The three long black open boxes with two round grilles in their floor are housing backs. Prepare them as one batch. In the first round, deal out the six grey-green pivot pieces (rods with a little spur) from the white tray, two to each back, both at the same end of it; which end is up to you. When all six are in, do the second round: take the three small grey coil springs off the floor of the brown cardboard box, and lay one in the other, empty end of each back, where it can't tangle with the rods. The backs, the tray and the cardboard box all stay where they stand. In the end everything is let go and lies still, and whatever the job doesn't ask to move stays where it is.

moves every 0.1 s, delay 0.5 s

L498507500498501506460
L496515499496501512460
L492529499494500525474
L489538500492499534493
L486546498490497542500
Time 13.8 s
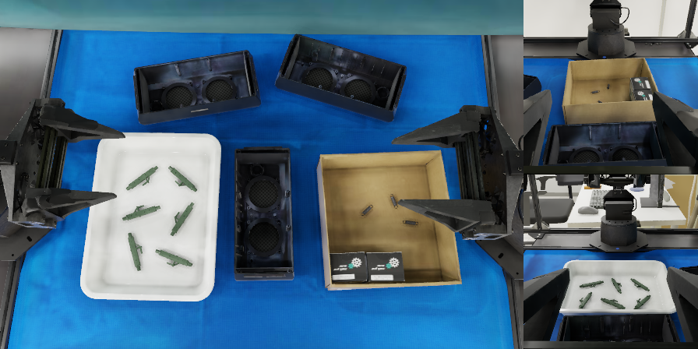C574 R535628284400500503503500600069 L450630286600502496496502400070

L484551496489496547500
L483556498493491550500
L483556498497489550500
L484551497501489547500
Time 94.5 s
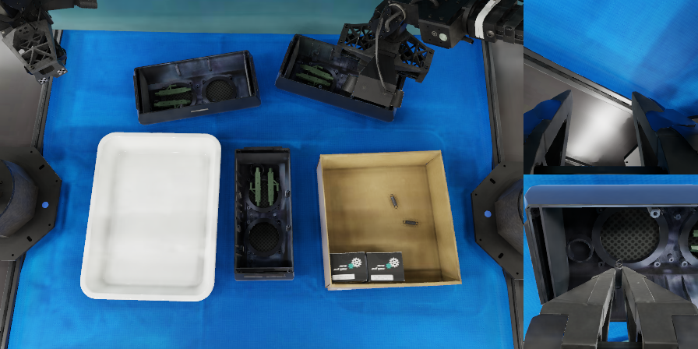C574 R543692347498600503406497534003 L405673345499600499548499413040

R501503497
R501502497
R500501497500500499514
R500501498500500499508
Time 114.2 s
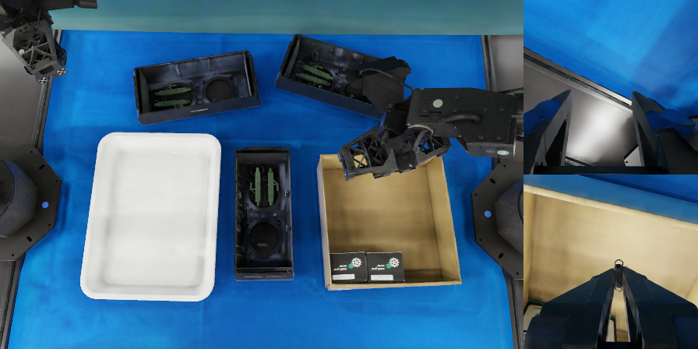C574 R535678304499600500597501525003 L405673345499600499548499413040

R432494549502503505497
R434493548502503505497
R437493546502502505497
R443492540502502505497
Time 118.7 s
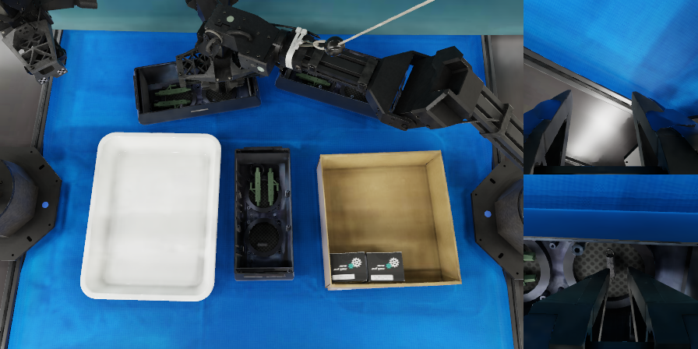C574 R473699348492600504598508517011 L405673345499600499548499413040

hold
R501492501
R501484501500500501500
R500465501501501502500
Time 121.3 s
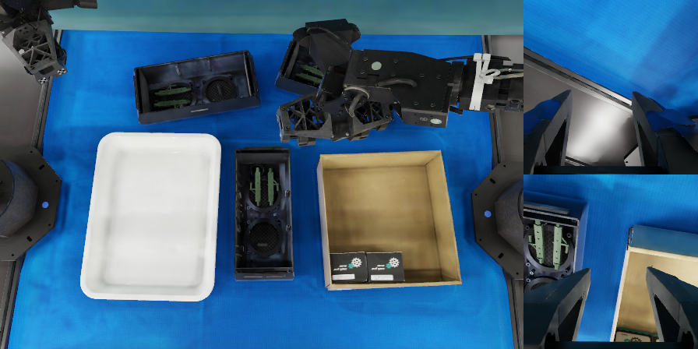C574 R516670311491599504598509516038 L405673345499600499548499413040

hold
hold
hold
hold
hold
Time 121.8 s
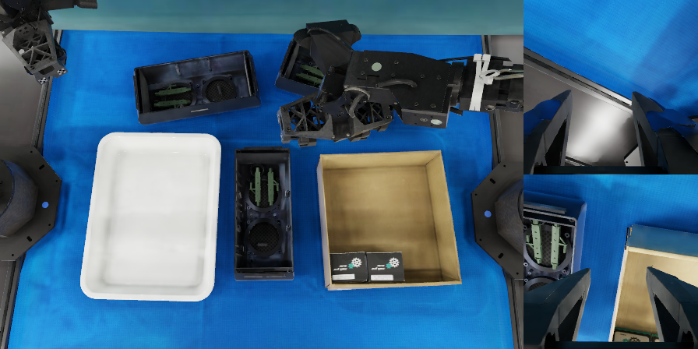C574 R516670310491600504598508516038 L405673345499600499548499413040

hold
hold
hold
hold
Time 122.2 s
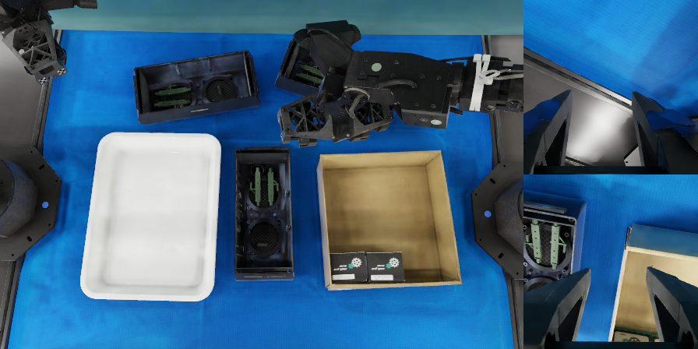C574 R516670310491600504598508516038 L405673345499600499548499413040

hold
hold
hold
hold
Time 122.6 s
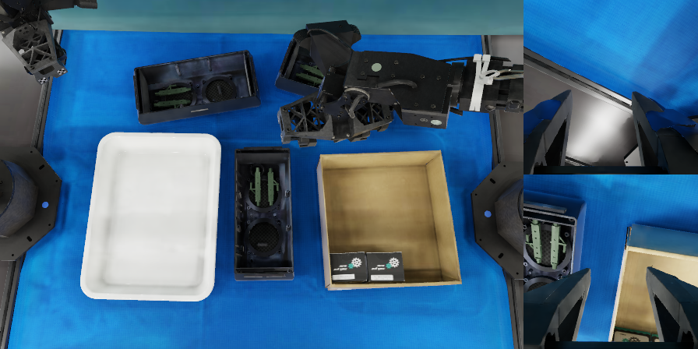C574 R516670310491600504598508516038 L405673345499600499548499413040

done
